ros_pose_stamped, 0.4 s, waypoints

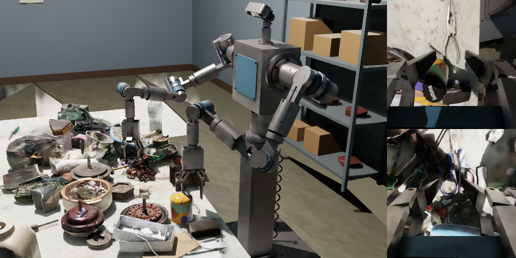R 555 -297 11, 1 0 -100, 91 -41 1, 53. L 421 223 53, 1 1 -100, -98 19 -1, 65. Camera 941 1680 909, -32 -88 -34, -94 34 0
right_pose: {position: {x: 0.5552, y: -0.2971, z: 0.0113}, orientation: {x: 0.839, y: 0.544, z: 0.004, w: 0.004}}
right_gripper: {position: 0.0528}
left_pose: {position: {x: 0.4206, y: 0.2234, z: 0.0532}, orientation: {x: -0.635, y: 0.773, z: 0.000, w: 0.006}}
left_gripper: {position: 0.0650}

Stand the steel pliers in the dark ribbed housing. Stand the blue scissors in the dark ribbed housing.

right_pose: {position: {x: 0.5552, y: -0.2971, z: 0.0114}, orientation: {x: 0.839, y: 0.544, z: 0.004, w: 0.005}}
right_gripper: {position: 0.0116}
left_pose: {position: {x: 0.4165, y: 0.2239, z: 0.0107}, orientation: {x: -0.648, y: 0.762, z: 0.000, w: 0.001}}
left_gripper: {position: 0.0661}
